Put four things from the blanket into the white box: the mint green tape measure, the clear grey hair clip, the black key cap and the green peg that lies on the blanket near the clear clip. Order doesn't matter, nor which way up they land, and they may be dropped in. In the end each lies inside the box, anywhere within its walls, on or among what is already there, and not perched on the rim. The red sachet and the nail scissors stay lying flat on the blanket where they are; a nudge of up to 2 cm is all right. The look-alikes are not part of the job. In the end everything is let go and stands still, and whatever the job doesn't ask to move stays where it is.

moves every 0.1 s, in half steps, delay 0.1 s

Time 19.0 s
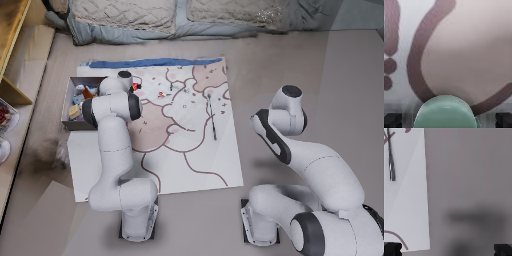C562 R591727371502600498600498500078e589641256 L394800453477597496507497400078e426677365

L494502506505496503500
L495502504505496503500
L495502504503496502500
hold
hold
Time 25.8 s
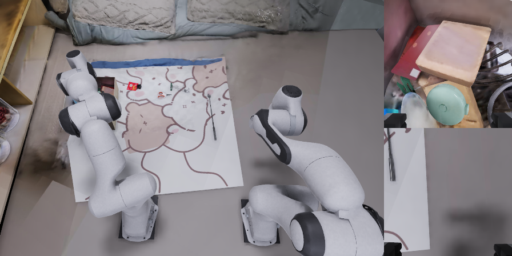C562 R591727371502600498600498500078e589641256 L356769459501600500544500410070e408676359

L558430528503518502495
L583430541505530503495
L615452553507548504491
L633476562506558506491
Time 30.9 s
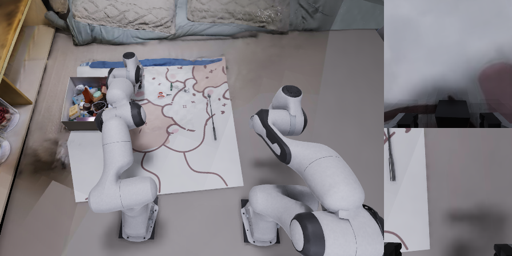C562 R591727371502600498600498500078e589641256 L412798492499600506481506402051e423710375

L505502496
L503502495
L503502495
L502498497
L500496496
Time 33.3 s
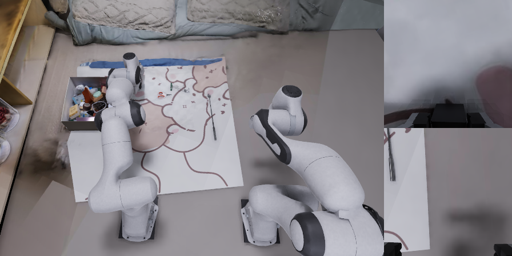C562 R591727371502600498600498500078e589641256 L413798491499600506481506402027e423708375

L499502502500500500491
L499502502500500500495
L499500502500500500495
L502496501500500500495
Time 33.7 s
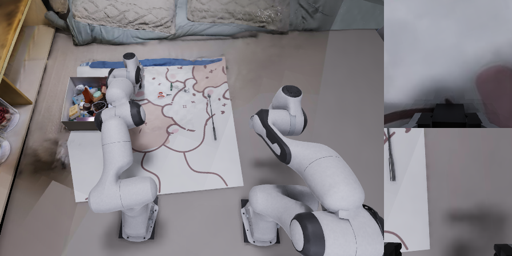C562 R591727371502600498600498500078e589641256 L413798491499600506481506402025e423708375

L502490501500500500506
L504466498
L505442496
L491406488498492499500
L480378476497486498500
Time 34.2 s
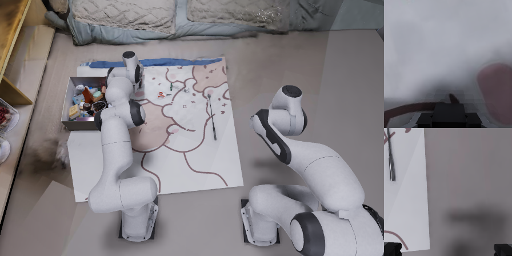C562 R591727371502600498600498500078e589641256 L413794492499600508481507402025e423706374

L454358460495476497500
L436350447493466496500
L422358436493458496500
L413368431492452493500
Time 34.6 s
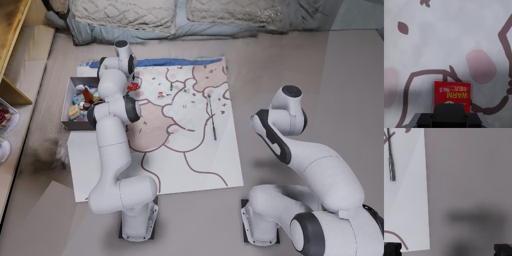C562 R591727371502600498600498500078e589641256 L404774491497600507490507401025e420694371

L403402425494442491500e463402449
L395430422494434491500
L384466418494424491500
L376490415495418490500
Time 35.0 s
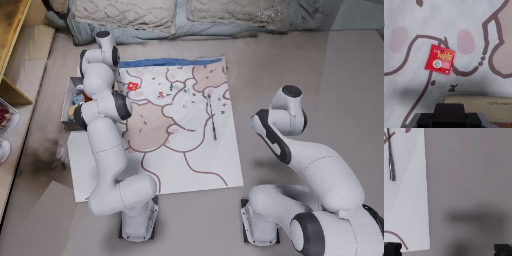C562 R591727371502600498600498500078e589641256 L386757482496600504517505402025e415682365

L381510418495420490500
L390522424495426492500
L415540436497442493500
L435554449499456495500
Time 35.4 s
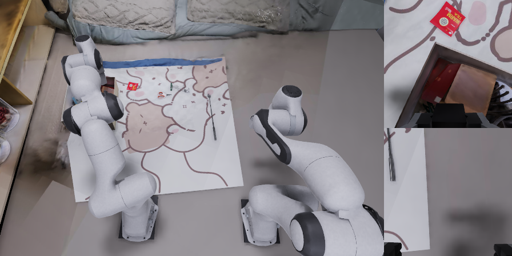C562 R591727371502600498600498500078e589641256 L365758471498600500552501415025e408679362

L461566464501472494500
L476576478503482495500
L487568490503488495500
L495556497503490495500
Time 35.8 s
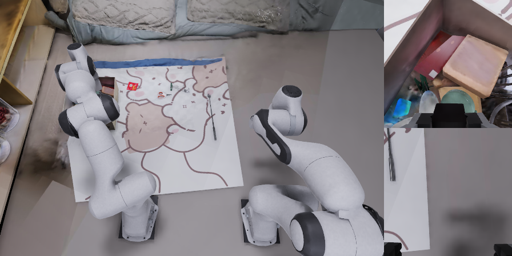C562 R591727371502600498600498500078e589641256 L356766464499600498562499421025e404680360

L501536503504492498500
L503518507504492498500
L503508507504494498500
L503506507504494498500
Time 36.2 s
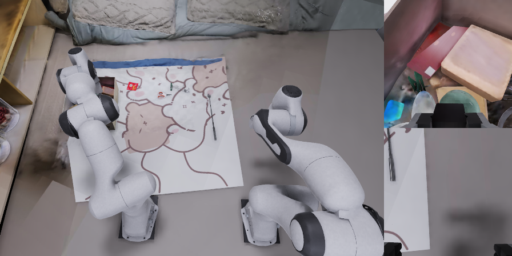C562 R591727371502600498600498500078e589641256 L355771464499600498562499422025e403682361

L503506507504494498500
L503506507504494498500
L504506505504494498500
L504506505503494499500
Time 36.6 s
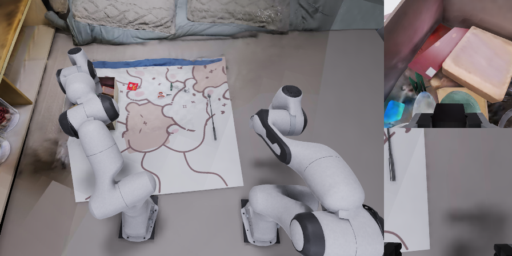C562 R591727371502600498600498500078e589641256 L355771464500600499563499422025e403682361

L503506502
L504506500
L504504500
hold
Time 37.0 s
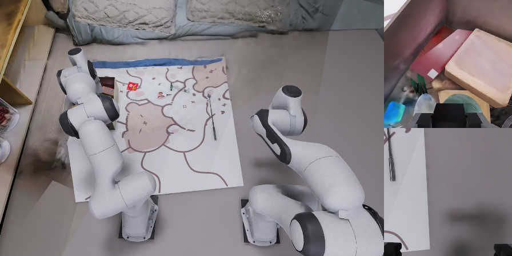C562 R591727371502600498600498500078e589641256 L355771465500600500565500424025e404682361

hold
hold
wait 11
L501498498500502500521
L501498498500502500521
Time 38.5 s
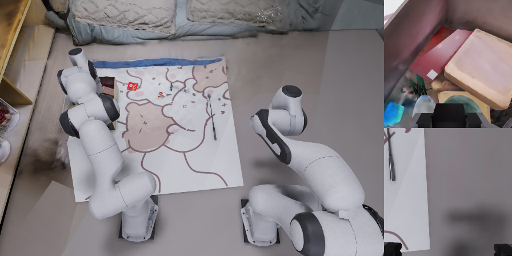C562 R591727371502600498600498500078e589641256 L355772465500600500565500424028e404682361

L501498498500502500513
hold
hold
hold
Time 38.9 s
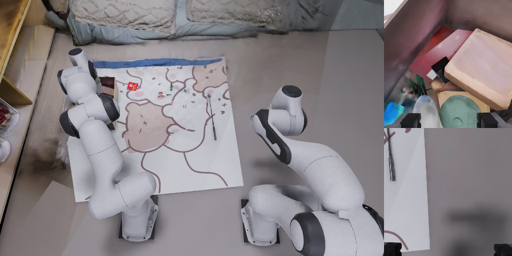C562 R591727371502600498600498500078e589641256 L355772465500600500565500424046e404682361

L503486499
L505474499
L520452502501498498500
L534432506
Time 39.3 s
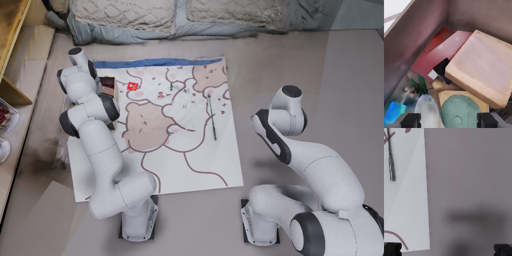C562 R591727371502600498600498500078e589641256 L355770465500600500565500424046e404681361

L572428513499484497495
L601432519500474496495
L640456527501460494492
L665480532504450493494
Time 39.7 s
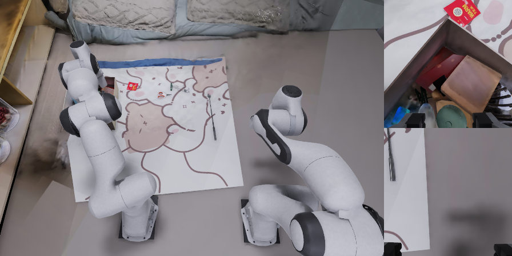C562 R591727371502600498600498500078e589641256 L365760468501600503570501429038e409676360

L677500535504442493500
L679510536506440494505
L675512539506438494500
L671508538508438495500
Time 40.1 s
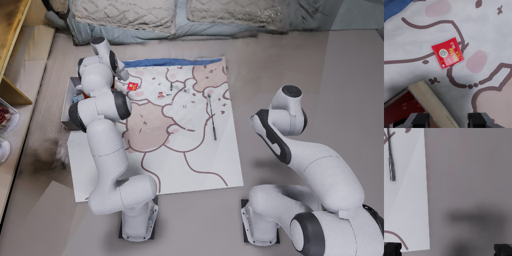C562 R591727371502600498600498500078e589641256 L393759475503600506587500451031e419671361

L667506541508438495500
L664504541508438495500
L660510541508442495500
L655518545508448495500
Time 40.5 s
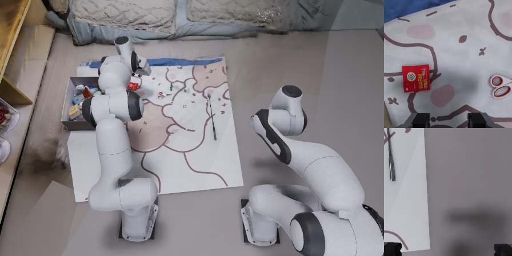C562 R591727371502600498600498500078e589641256 L421760481504599511598499480031e430671362

L643538545507460497500
L633558548504472498500
L622578553503482499500
L615590561502490501500
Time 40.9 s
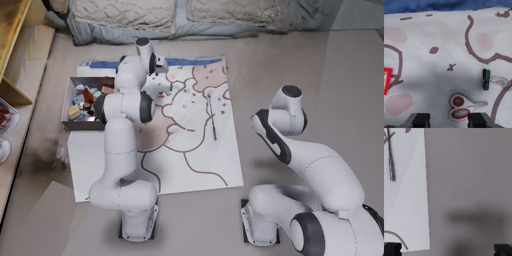C562 R591727371502600498600498500078e589641256 L445762484503599514600497499031e440673364

L604588563503494502500
L595584563
L572566555
L551550547
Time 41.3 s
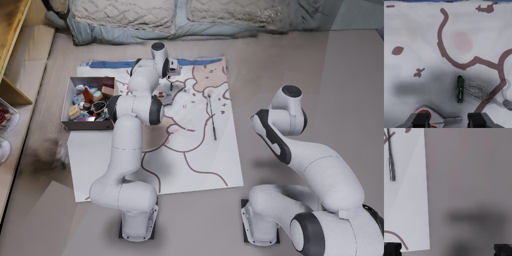C562 R591727371502600498600498500078e589641256 L462773488504599514600496501031e447683369

L524530538
L507518530
L499510525
L498508520
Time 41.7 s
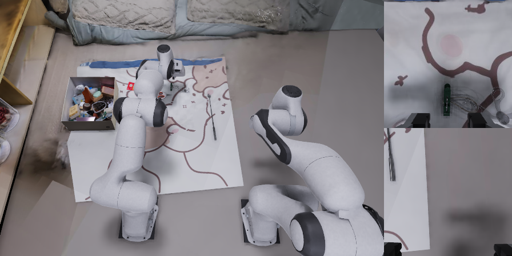C562 R591727371502600498600498500078e589641256 L467777491504599516600496501031e450690371

L500510516
L501512514
L501508517
L502500520
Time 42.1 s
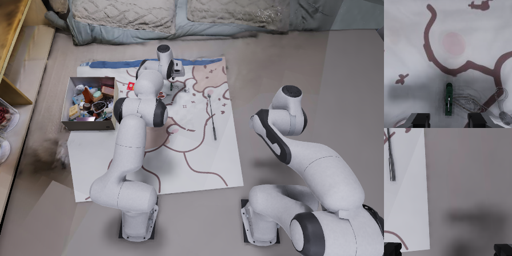C562 R591727371502600498600498500078e589641256 L466779491503599514600496502031e450691371

L504488521
L503480518
L501480510
L498486503
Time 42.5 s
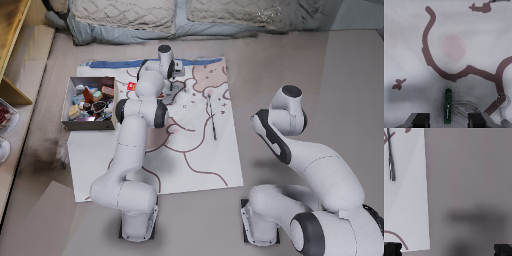C562 R591727371502600498600498500078e589641256 L467780493503599515600497502031e450694372

L497494498
L496500495
L499500495
L499500495
L499500495
L499500495
L499500495
L499500495
L499500495
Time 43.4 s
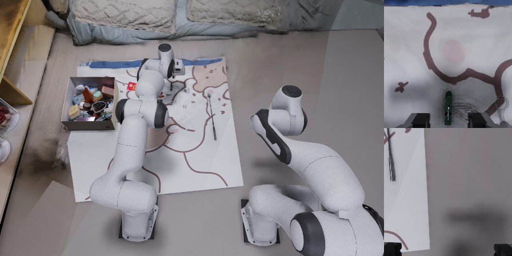C562 R591727371502600498600498500078e589641256 L467779494502599516600498502031e450695372

L500498496
L499496497
L501494498
L501494498
L501496498
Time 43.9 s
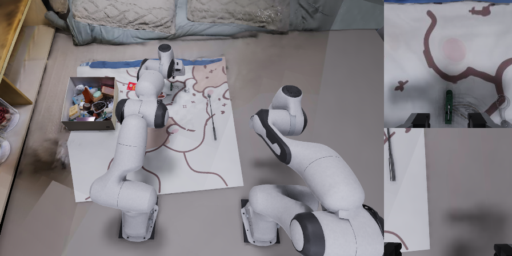C562 R591727371502600498600498500078e589641256 L467779494502599515600498502031e450694372

hold
hold
hold
hold
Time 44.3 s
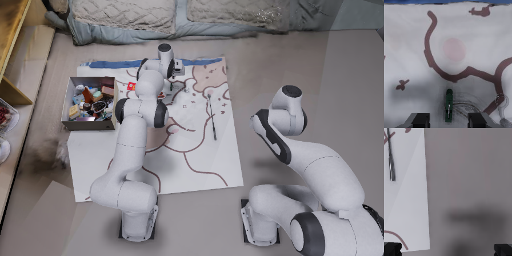C562 R591727371502600498600498500078e589641256 L467778493502599515600498502031e450693372

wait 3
L502510508
L503520514501502498500
L505542526504506500500
L506562536506510501500
L507560539507510500500
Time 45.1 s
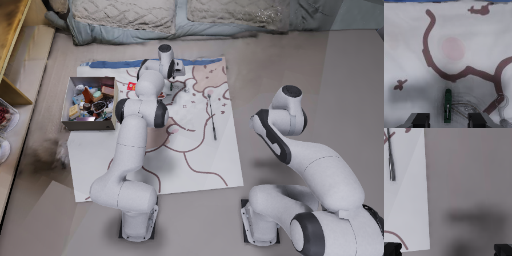C562 R591727371502600498600498500078e589641256 L467780493502599516600498502031e450695372

L506566541505510499500
L502562539505508499500
L500550535505508499500
L498540529505506499500
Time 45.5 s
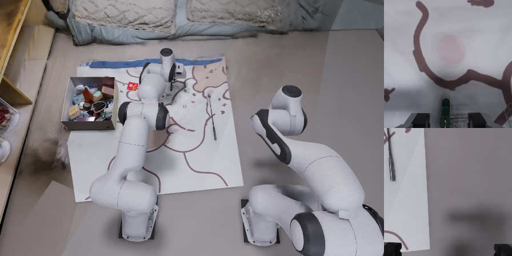C562 R591727371502600498600498500078e589641256 L468788496502599517600498500031e450703374

L499530525503506499500
L499524518503506499500
L497522512
L497524505498506499500
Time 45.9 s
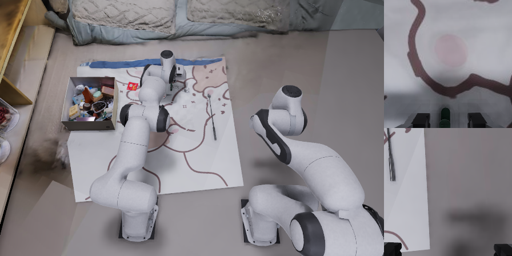C562 R591727371502600498600498500078e589641256 L468792497502598518600498499031e450708375

L496524502
L496526500498506499500
L496526500497506501500
L495526497496506500500
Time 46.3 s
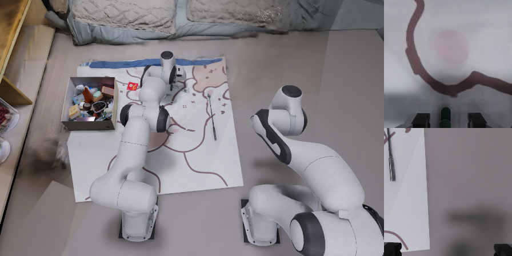C562 R591727371502600498600498500078e589641256 L468793497502599517600498499031e450709375

L495526497496506500500
L495522497497506498500
L496518500
L496516502
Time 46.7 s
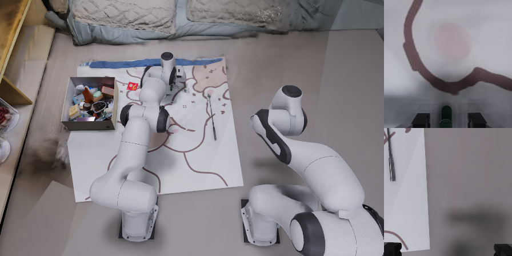C562 R591727371502600498600498500078e589641256 L468795496501599516600499499031e450709375

L496514502
L496512502
L496512502
L498512503
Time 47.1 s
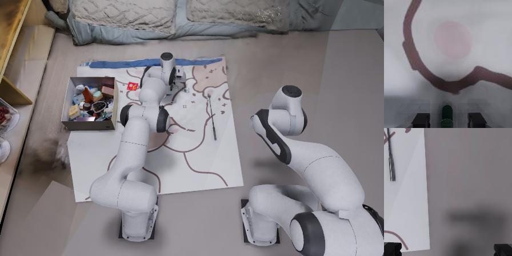C562 R591727371502600498600498500078e589641256 L468796496502599516600498498031e450709375

L500508504
L501504505
L503500507
L504498505
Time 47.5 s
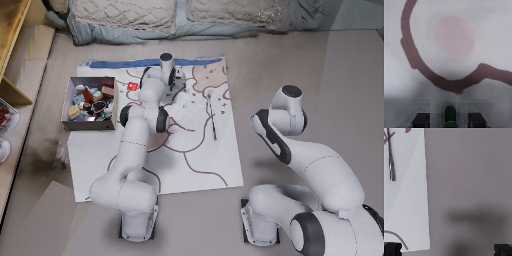C562 R591727371502600498600498500078e589641256 L467797496502599515600498497031e450711375

L502498504
hold
hold
hold
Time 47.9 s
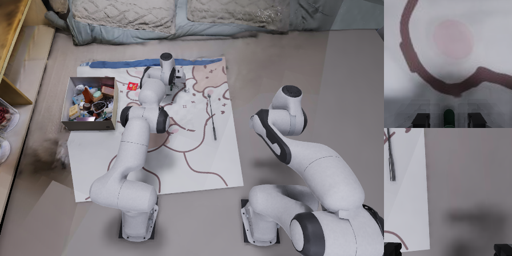C562 R591727371502600498600498500078e589641256 L467797496503599515600498497031e450712375

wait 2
L501500498500498500495
L501500498500498500495
L501500498500498500495
L501500498500500500491
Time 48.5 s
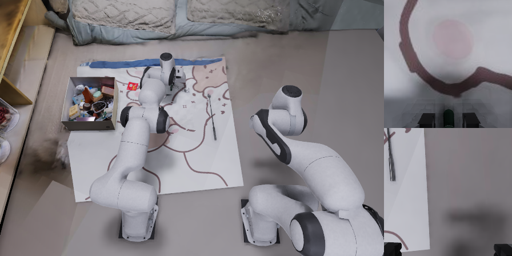C562 R591727371502600498600498500078e589641256 L468797496503599515600498497023e450712375

L498500499499500502491
L498500499499500502491
L498500499499500502495
L500498500502500501495
